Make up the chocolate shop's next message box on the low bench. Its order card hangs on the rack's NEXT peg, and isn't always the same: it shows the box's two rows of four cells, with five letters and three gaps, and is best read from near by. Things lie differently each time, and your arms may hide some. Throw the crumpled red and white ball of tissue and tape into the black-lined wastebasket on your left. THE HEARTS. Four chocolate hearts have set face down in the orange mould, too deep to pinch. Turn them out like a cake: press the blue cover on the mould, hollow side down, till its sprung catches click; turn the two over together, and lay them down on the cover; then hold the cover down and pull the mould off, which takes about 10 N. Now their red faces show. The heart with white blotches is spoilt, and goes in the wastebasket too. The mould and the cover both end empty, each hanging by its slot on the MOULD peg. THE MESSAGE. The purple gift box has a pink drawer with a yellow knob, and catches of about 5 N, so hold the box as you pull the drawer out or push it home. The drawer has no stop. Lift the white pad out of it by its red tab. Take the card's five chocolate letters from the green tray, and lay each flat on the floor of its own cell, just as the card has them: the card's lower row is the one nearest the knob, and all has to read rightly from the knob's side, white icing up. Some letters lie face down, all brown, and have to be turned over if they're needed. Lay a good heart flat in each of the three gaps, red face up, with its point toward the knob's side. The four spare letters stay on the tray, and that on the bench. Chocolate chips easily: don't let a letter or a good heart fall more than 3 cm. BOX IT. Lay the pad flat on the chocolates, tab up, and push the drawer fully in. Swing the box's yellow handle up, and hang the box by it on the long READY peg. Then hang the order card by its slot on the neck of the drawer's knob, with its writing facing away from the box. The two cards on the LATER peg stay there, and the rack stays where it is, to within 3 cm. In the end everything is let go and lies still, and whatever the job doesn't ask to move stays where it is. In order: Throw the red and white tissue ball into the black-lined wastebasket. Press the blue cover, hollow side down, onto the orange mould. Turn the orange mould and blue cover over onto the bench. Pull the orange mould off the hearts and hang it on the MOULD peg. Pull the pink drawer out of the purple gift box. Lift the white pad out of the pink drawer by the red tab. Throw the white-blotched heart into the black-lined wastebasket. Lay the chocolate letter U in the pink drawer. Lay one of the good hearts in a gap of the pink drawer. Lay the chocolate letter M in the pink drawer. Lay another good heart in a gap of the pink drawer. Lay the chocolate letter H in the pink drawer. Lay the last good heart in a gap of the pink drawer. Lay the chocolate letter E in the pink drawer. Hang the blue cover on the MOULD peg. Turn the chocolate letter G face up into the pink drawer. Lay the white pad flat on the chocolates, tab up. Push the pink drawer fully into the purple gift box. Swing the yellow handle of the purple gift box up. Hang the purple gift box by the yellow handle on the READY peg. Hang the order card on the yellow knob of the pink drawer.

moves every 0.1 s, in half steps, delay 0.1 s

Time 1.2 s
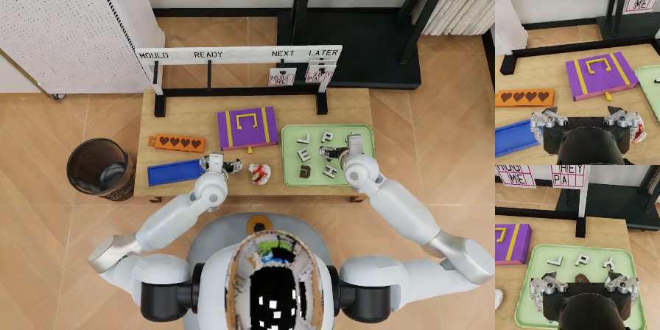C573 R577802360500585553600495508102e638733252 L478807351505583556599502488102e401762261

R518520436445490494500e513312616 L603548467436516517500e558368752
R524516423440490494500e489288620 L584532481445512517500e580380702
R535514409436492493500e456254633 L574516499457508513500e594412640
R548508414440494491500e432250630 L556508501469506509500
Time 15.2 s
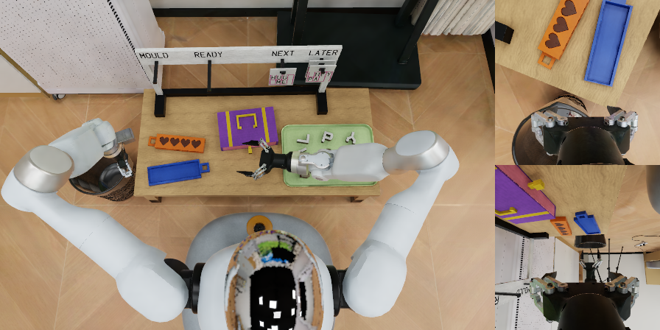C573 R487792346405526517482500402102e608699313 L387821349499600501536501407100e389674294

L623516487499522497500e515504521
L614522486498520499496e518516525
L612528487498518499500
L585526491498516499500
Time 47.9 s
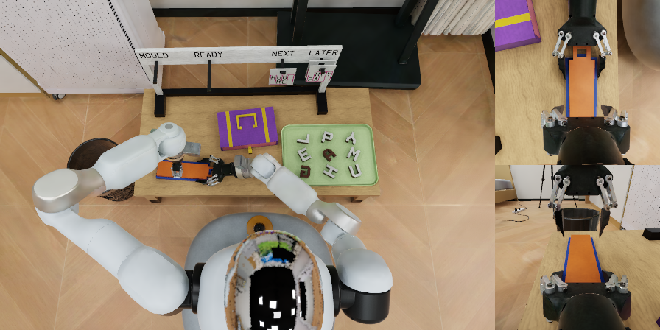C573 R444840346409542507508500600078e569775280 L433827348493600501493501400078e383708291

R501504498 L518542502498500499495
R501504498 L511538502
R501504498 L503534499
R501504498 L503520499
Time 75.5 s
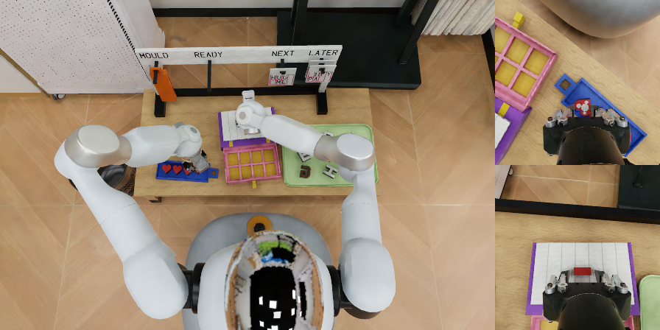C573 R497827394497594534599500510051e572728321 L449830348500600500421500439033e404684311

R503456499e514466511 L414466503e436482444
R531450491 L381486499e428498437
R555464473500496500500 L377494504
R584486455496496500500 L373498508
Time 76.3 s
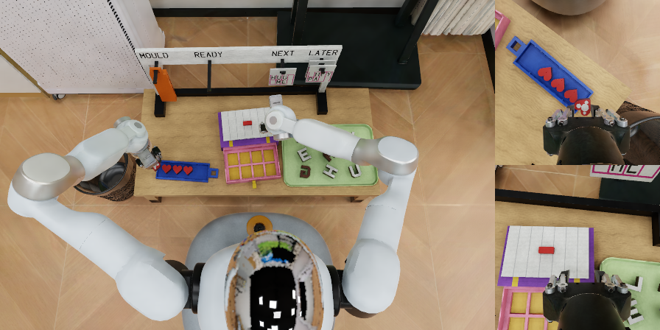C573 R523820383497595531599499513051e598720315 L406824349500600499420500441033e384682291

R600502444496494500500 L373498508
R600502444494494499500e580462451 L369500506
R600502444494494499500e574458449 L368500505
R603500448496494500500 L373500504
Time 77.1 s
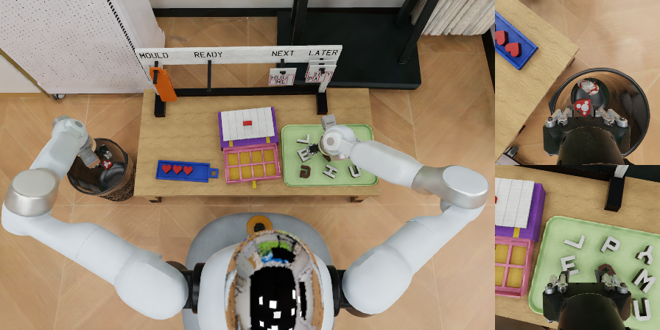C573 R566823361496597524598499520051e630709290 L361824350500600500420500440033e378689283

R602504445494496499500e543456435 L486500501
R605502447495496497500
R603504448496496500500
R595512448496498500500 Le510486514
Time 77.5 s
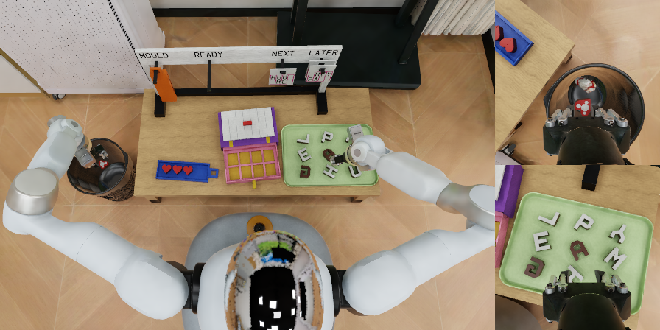C573 R587824350496598520597499524051e639703276 L358824350500600500421500439033e378689284

R594516455496498500500 Le511484516
R574516464e512476470 L493496500
R562514475497500498500
R528506489
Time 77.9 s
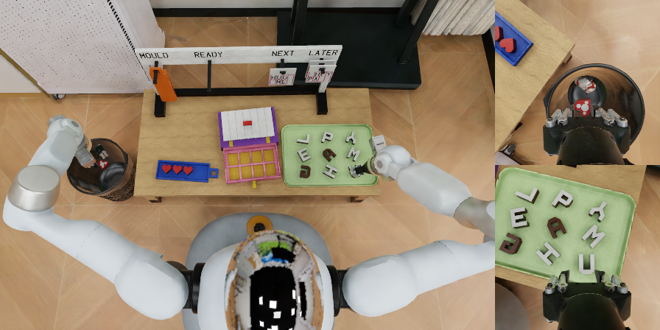C573 R604827342495598517597500526051e643698267 L358824350500600500420500439033e379688286

R510500499
hold
hold
hold
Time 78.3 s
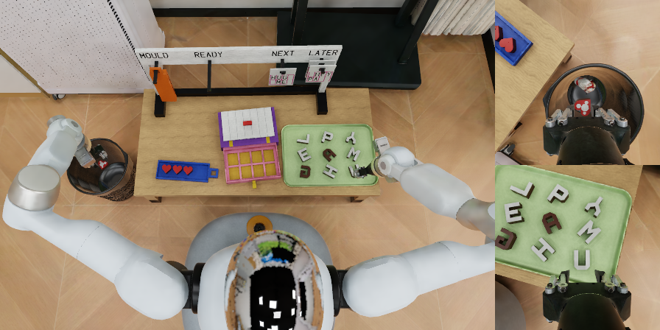C573 R606828341495599516596500526051e643698266 L358823350500600500420500439033e379687286

hold
hold
hold
R496516510 L500500500500500500530
R495530520 L500500500500500500530
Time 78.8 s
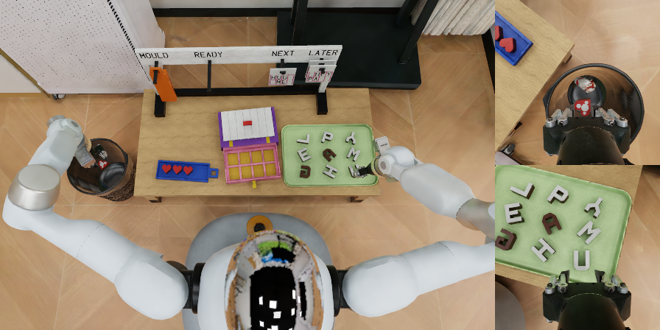C573 R606828341495598517596500526051e643698267 L358823350500600500420500439036e379687286

R496538518 L500500500500500500522
R499540516 L500500500500500500507
R500540507e482496545 L502496501e508486510
R502536501e482492541 L503490499e508482510
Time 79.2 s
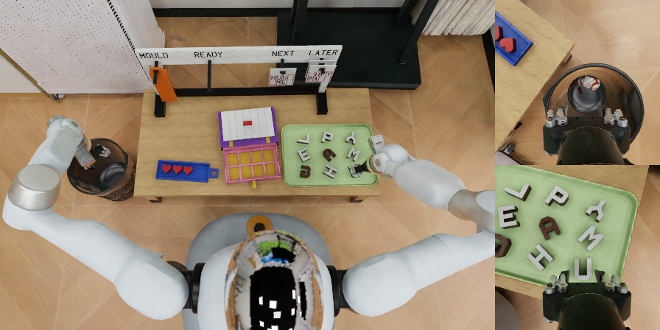C573 R604835345495598517596501526051e640699274 L358823350500600500421500439061e380687286

R508522498 L523492498
R506510501 L547500496
R502504501500502500476 L582504497
R500504500500500500476e492486516 L600504498
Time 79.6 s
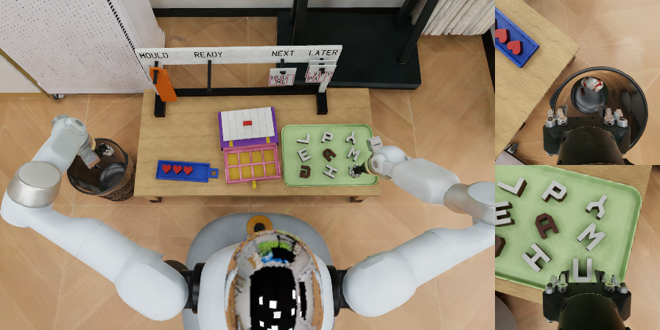C573 R605838345495599517597500526048e638698278 L364822351499600501421500438062e381683287

R500502500500500500483e490482520 L617504497499504497495
R501502498501500498490 L620504496499504497495
R501502498500500500490 L624502497498504499494
R499502497500500500490 L624502497
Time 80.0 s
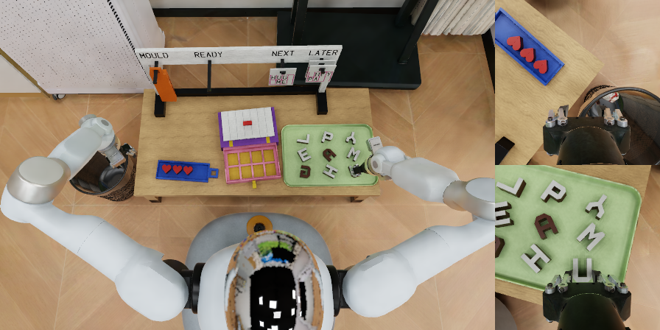C573 R605839345496598517597500526037e637697281 L385823351499600501421500439058e383680290

Re489480521 L624502497
Re487476525 L621504495
L619506494497504498495e520510529
L619508494e522516530
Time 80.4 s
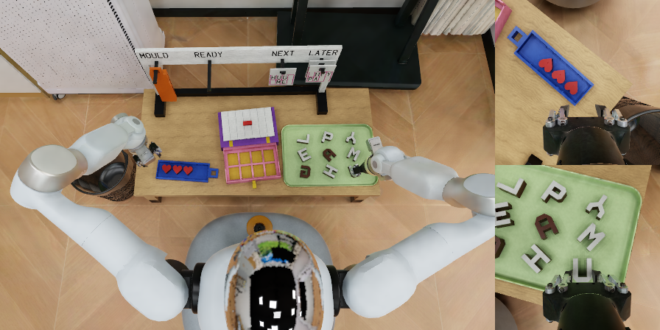C573 R605839346496598517597500526037e636695283 L409823352499600501421500439055e389678297

L615514496499502497495
Re489484517 L609518494
Re487480520 L581520491
L561518493
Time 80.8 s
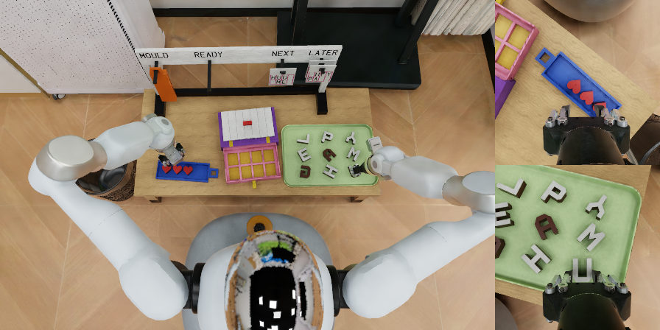C573 R605839346496598517597500526037e635693284 L431825353500600501420501440050e395681304

L530510493
L511504493
L500502496
L500500496
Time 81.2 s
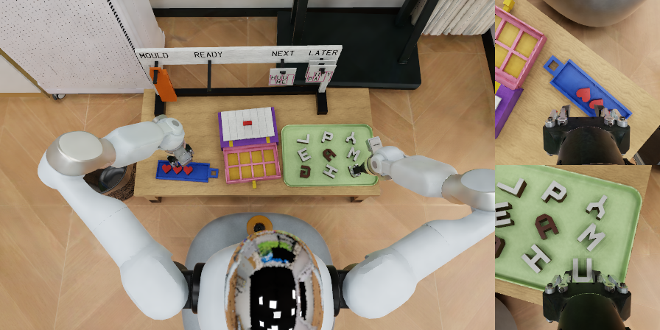C573 R605839346496598517597500526037e635692285 L436827352500600500420500440050e398683307

L500500496
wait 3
R502484497 L506516490
R501466498 L511530483
R500442504 L513538480500500500494
R496428507502502501490 L511536486500500500494
R459440513502504501490e494458501 L505534491
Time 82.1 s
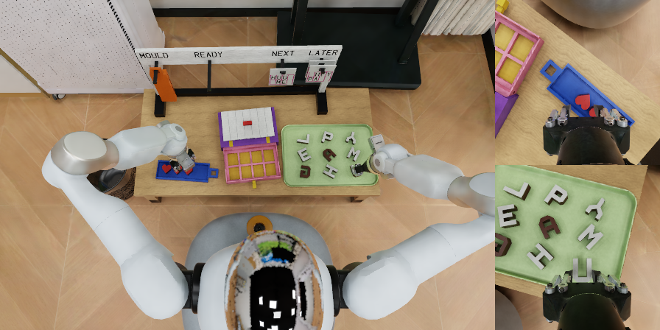C573 R605831344496599516597500526037e636689282 L438833349500600500420500440047e399686308

R422456516504504500490e477464533 L502532501
R393476514503500499490 L499520506
R385492511500502500490 L500510504
R378498512500502500490 L499504506502500501478
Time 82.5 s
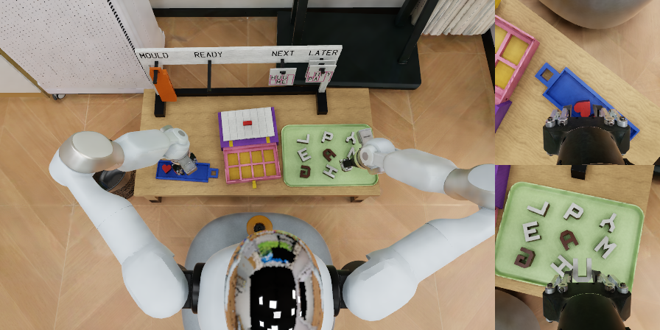C573 R589824348497598518598499522037e632684287 L438838347500600499420500440044e400689310

R380500511500502500490 L499502506500500500478
R380500511500502500490 L499500506500500500485
R384500513502504501490 L500500504502500501490
R384500513 L501500503502500501490
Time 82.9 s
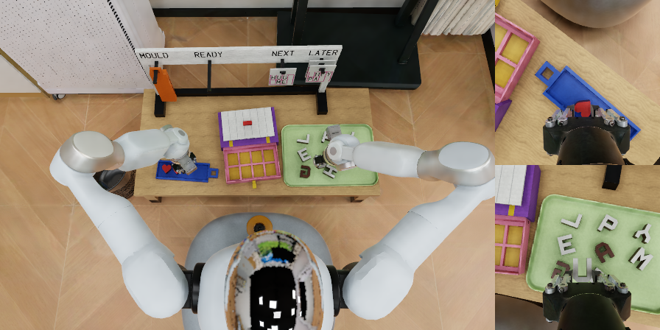C573 R564824351497598518598500519037e621686302 L438838348500600500420500440033e401689310

R385502511501502498490e438532555 L502500501500500500490
R386500517501504498490e437540553
R383500515500506500490
R387500520
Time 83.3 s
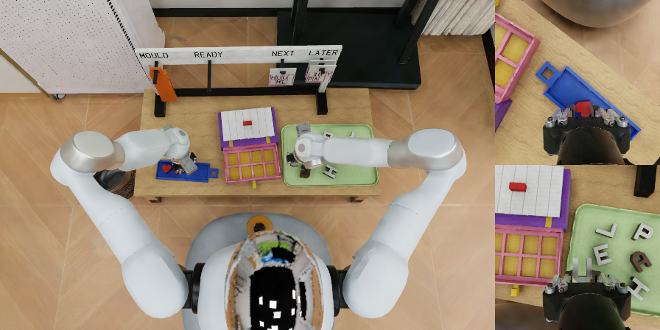C573 R540824353497598518599500516037e608693313 L438838348500600500420500440033e401689310

R387500520503504499490e426546539
R391502520503506499490e432560531
R386506514500506500490
R391514517
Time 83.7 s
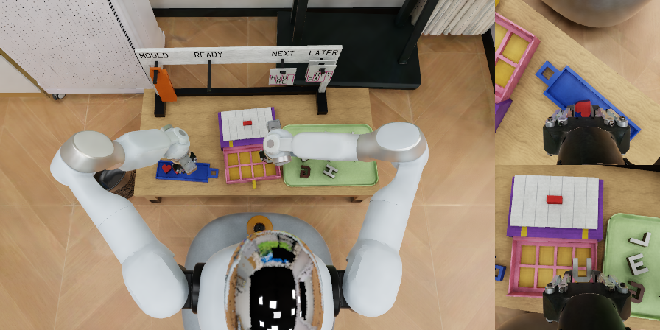C573 R516824356497598518599500514037e593703321 L438838348500600500420500440033e401689310

R399520520503504499490e423574514
R428524517503506499490e451582500
R444526503499506502490
R475514506
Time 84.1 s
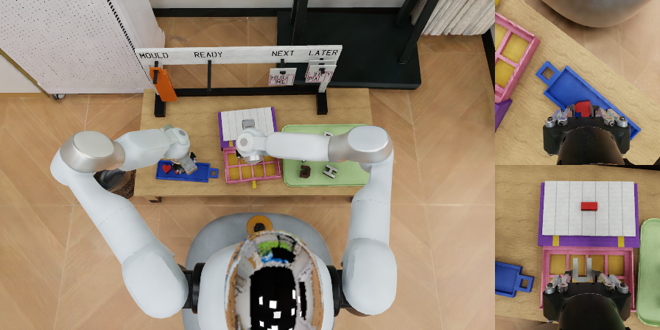C573 R496828358497598519599501512037e579715323 L438838348500600500420500440033e401689310

R496504507e489510498
R509500505e498506499
R506502501
R506500501
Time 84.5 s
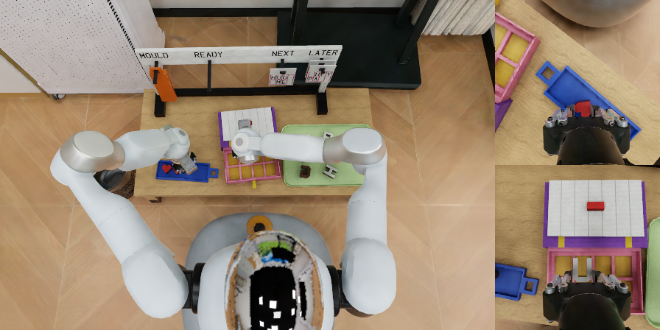C573 R494829359497598519599501511037e577718323 L438838348500600500420500440033e401689310

R506500501
R503498502
hold
hold
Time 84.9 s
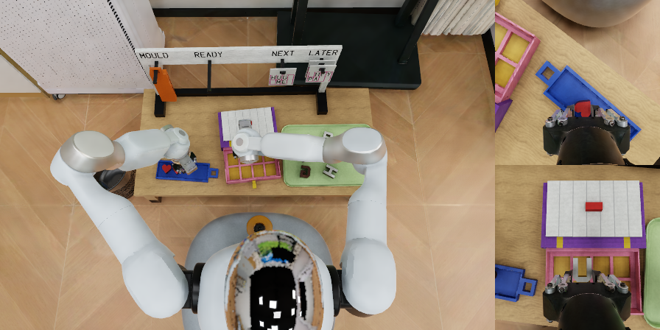C573 R495829359497598519599501510037e577718323 L438838348500600500420500440033e401689310

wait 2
R499514502
R498524503
R502526504
R503522502e503542488
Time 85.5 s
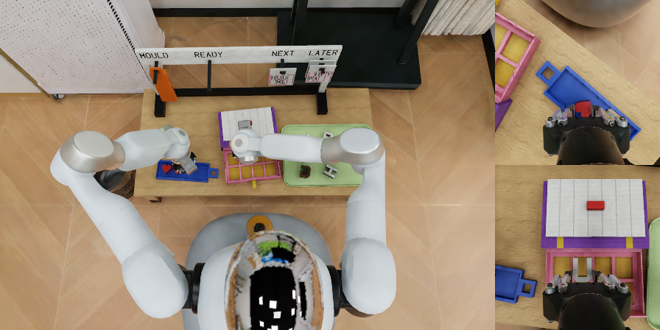C573 R494831359497598519599500511037e576719323 L438838348500600500420500440033e401689310

R502518501e505546484
R500520496
R502516501
R503514502
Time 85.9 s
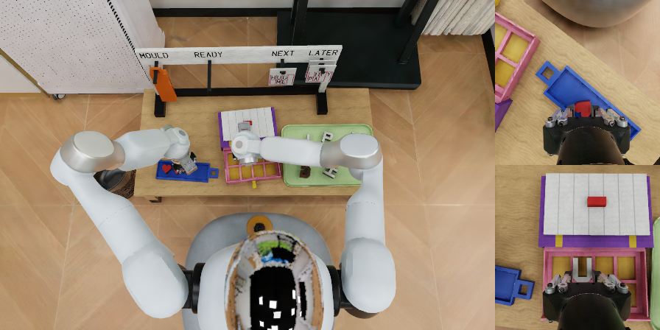C573 R494835359498598519599500511037e576725321 L438838348500600500420500440033e401689310

R502514501
R502516501e498524492
R502510501e500522493
R501506498
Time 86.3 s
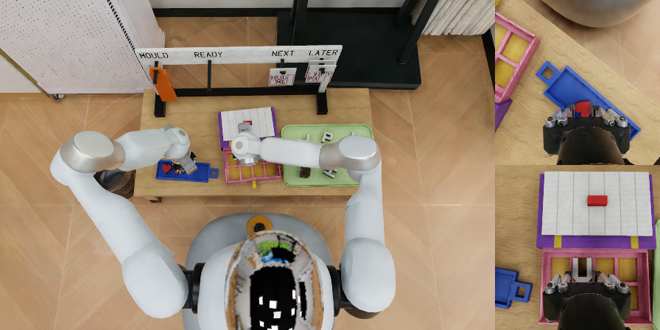C573 R494837360498598520599500511037e576727321 L438838348500600500420500440033e401689310

R503502502
R503502502
R503502502
R503502502
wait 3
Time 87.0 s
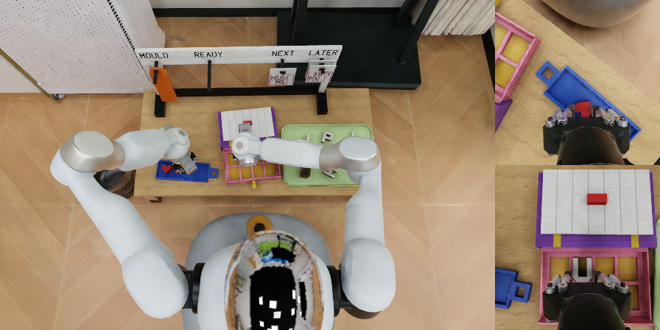C573 R494837359498598519599500511037e576728320 L438838348500600500420500440033e401689310

hold
R500500500500502500514
R500500500500502500508
R500500500500500500505
hold
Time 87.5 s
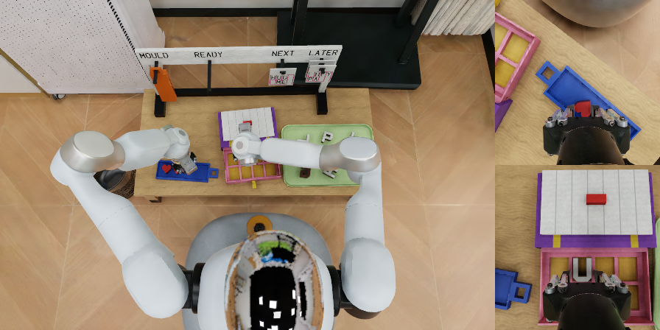C573 R495837360498598520599500510045e576728320 L438838348500600500420500440033e401689310

R500480500 L500484500
R500460500e513498498 L500466500
R506436501500506500500e523492498 L502446501
R513426498499512502500 L501434498501498498490
